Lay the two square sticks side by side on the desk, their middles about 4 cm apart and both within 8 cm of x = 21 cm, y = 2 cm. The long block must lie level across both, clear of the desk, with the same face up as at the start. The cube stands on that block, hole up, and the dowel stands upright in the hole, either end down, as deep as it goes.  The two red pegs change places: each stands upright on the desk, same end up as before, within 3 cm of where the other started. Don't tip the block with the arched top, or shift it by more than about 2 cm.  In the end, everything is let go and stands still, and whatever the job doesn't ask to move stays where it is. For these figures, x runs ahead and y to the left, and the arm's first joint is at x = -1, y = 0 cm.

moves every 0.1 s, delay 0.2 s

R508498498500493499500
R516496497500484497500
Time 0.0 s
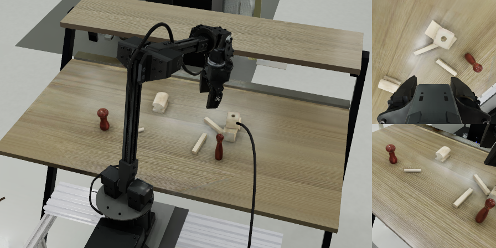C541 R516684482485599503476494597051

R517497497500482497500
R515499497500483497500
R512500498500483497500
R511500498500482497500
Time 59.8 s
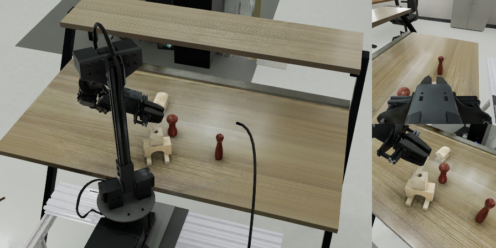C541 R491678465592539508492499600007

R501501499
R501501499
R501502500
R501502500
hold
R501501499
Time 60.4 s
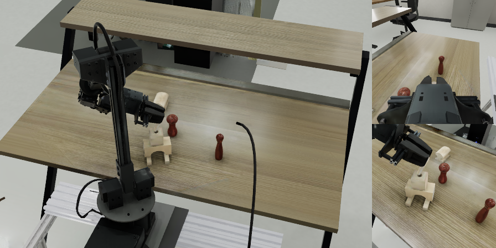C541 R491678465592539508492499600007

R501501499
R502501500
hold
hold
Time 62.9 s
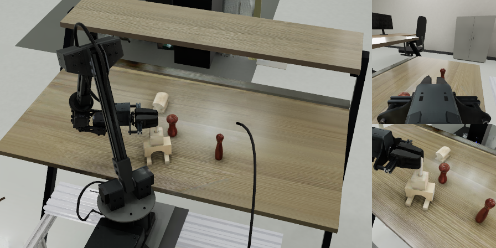C541 R487679464599503514486501599007

hold
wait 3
R500504500500501501494
R500507499
R500508499500501501494
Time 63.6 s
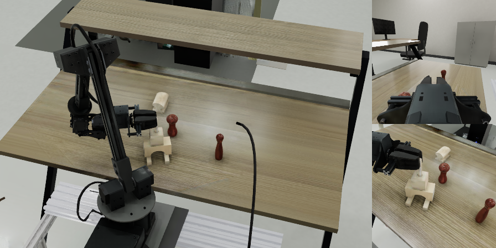C541 R486679465599500515485501599007

R500506500
R500505500500501501494
R500507500
R500507500500501502494
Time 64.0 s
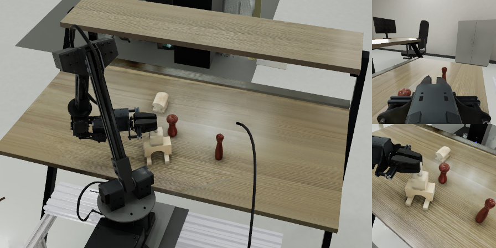C541 R486682465599501516484500599007

R501504500500501501522
R501501499500501500522
R501500499500501500516
hold
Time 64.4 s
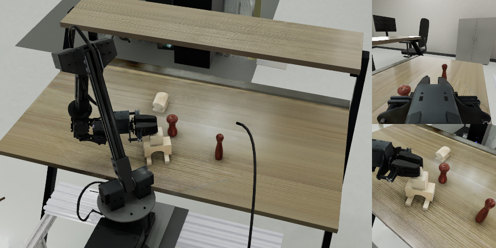C541 R487683465599502516484500599018

hold
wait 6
R499481501502499500500
R499462501504497499500
R507467500502498507500
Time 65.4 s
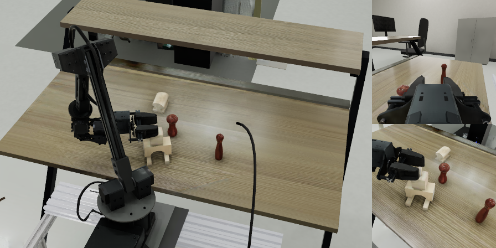C541 R487683465599503515485500599027

R515481499498499515500
R519491498497498517508
R520495497497498517508
R519499495496499518500
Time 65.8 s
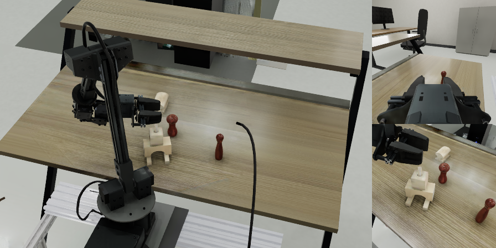C541 R490674464597516516484498599029

R519500494496500519500
R519500494496500518500
R518499496497499517500
R517497499498499517500
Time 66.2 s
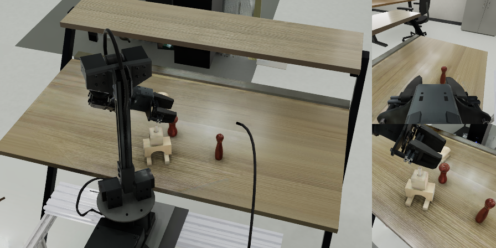C541 R498674464589541518480500598035

R517496500499499517500
R518497500498499516500
R519498498497499516500
R519499498497500516500
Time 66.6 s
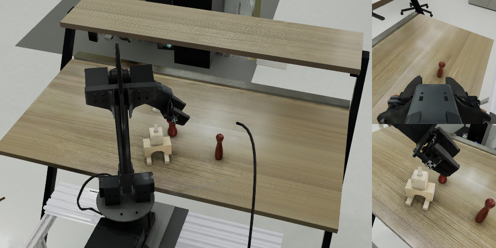C541 R504676463575564517476502597035

R519499497497500516500
R519503497495499516500
R520506498494499516500
R520506496493500517500
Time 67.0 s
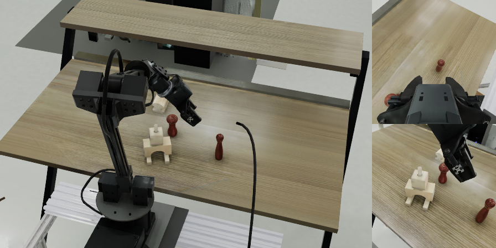C541 R510678463556582514471503596035

R519507494493501518500
R519506494494501518500
R519507495494500518500
R518509496494499517500
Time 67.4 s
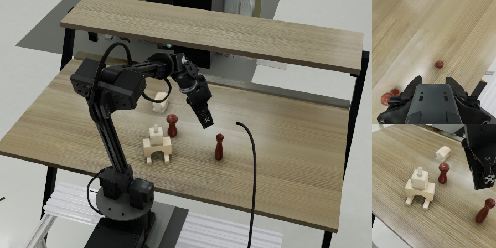C541 R515681462532594509467502594035

R517510495495499516500
R511508496496499511500
R508507497497499509500
R504508499498497509500
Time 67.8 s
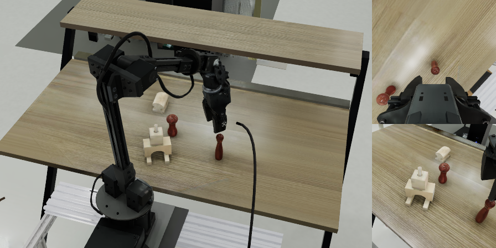C541 R521685461508600503465500594035

R505508499498498508500
R503506499498498506500
R501506499499498503500
R499507499
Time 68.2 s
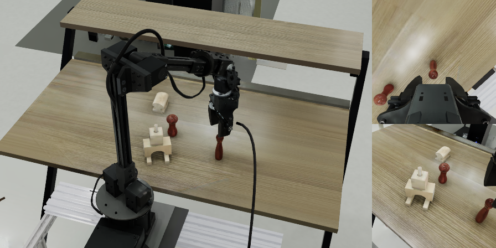C541 R523688461497600501463498593035

R498507499
R498505500
R499502501
hold
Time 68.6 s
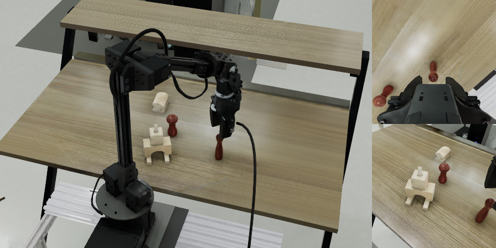C541 R523689461497600502463497593035

hold
hold
hold
hold
hold
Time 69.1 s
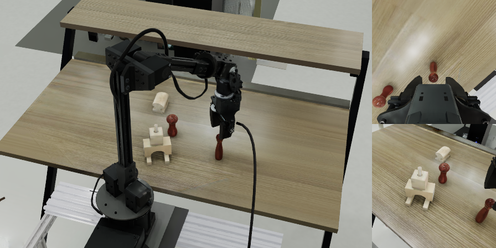C541 R523690461497600502462497593035

R500506500499499499500
R499511500499498499500
R498512499498498499500
R498510500498498499500
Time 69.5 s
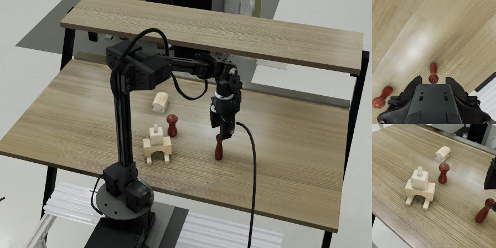C541 R523691461497600502462497593035

R498506501
R499505501500499500500
R500506501501500500500
R499507501
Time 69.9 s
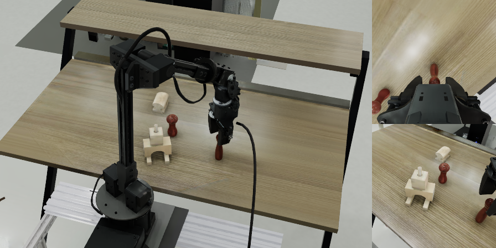C541 R522695462497600502461497592035

R499508500500501501500
R500505500
R500502499500500500471
R500500500500500500471
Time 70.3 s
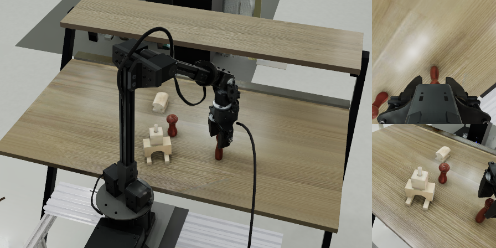C541 R523697462497600502461497592035

R500500500500500500484
R500500500500500500490
R500499500500500500490
R500499500500500500490
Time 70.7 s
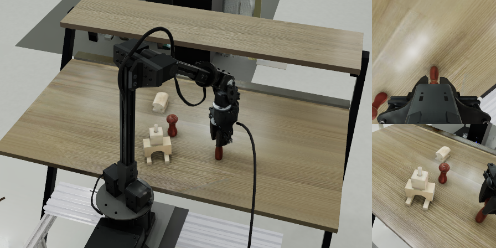C541 R522698462497600502461497592017

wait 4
R501479503501499497490
R503457505502499495490
R491450508503497496490
R477453513503495497490
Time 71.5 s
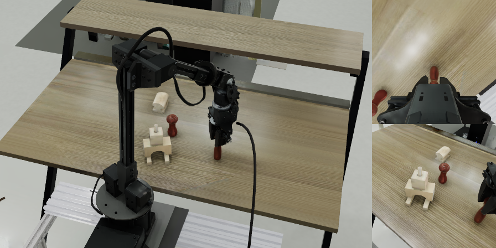C541 R522694461496600501461498592017

R469469513501493498490
R467479514501491498490
R469485512500492499490
R468488512500492500490
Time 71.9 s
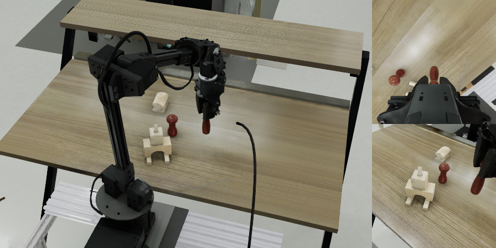C541 R513680465497600503455496589017

R466490513500492500490
R468492513500492499490
R467496513499491499490
R465500513498491499490
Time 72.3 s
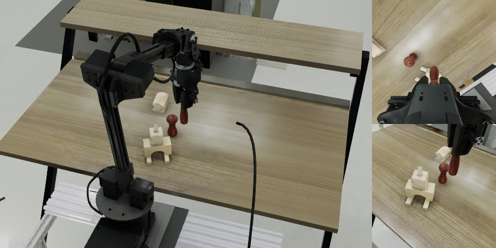C541 R501676470496600502447497585017

R467502512497491500490
R467502513499491500490
R466503515501492499490
R466502516501492499490
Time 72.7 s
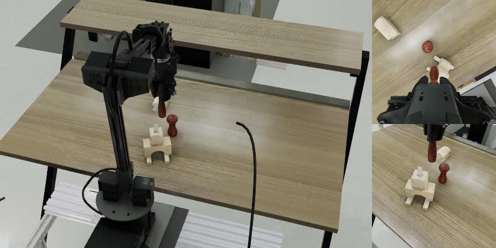C541 R489676475496600500438498578017

R466505515501491499490
R465507514500491499490
R468507512500493499490
R467510512500493499490
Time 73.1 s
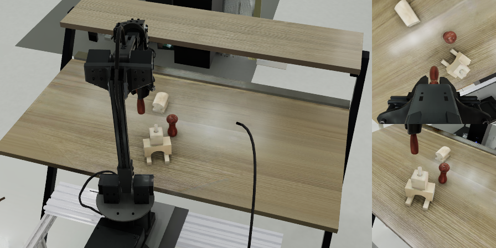C541 R474678481496600498429499571017

R467514512500492499490
R469514511500493499490
R471517509500495500490
R473520508500496501490
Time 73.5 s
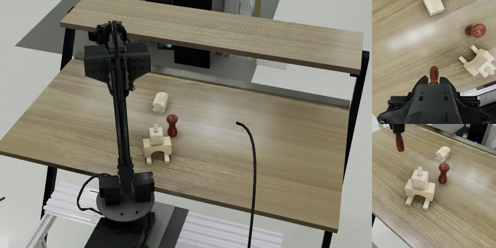C541 R464682485497600498424499565017

R476519507500497502490
R484512505
R491512502
R495513500
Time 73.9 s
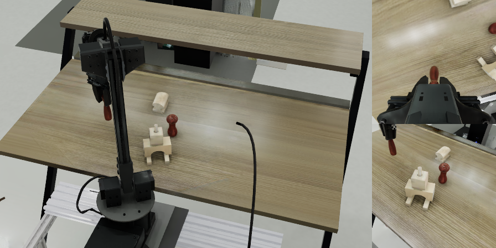C541 R456689488497600498420499560017

R497514499
R497511500
R497510499
R497509499
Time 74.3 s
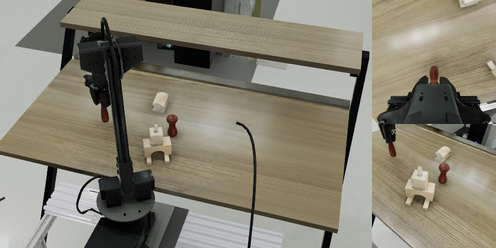C541 R454693490497600500420497560017

R497508499
R498508499
R500508500
R500505500
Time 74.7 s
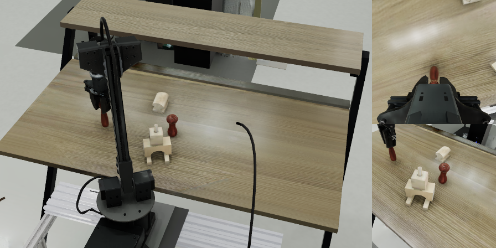C541 R454696490497600500420497560017

R500503500500501499518
R500502500500501499518
R500501500500501500513
hold
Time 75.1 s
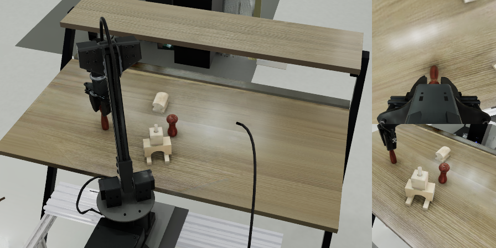C541 R454697490497600500420497560026

hold
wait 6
R501480503502499499500
R502460506505499499500
R508460504504499500500
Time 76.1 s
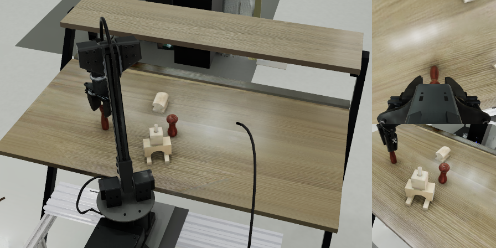C541 R454697489497600499421498561033

R515468503503499500500
R526485496499497499512
R536494493498495499512
R530498493498498499507
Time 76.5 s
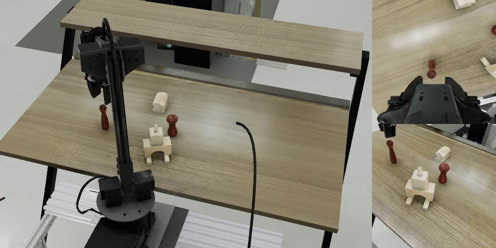C541 R456686489496600501419496559036

R531499495500497499500
R536498496501493499500
R535497497501495499500
R536499497501495500500
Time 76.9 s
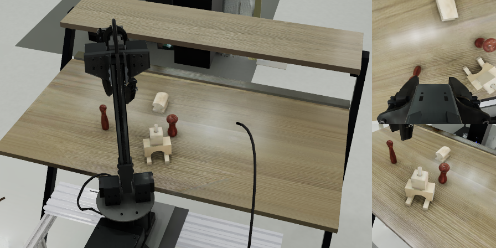C541 R469685488497600500414497551045

R537502495500493502500
R531501495500496502500
R529504495500496501500
R526507496499494501500
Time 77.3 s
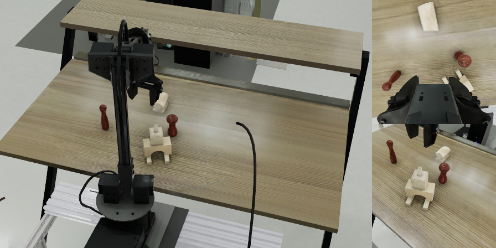C541 R481686487497600500410497543045

R525508496498496501500
R519507497498497501500
R515508497500498501500
R512508498500497500500
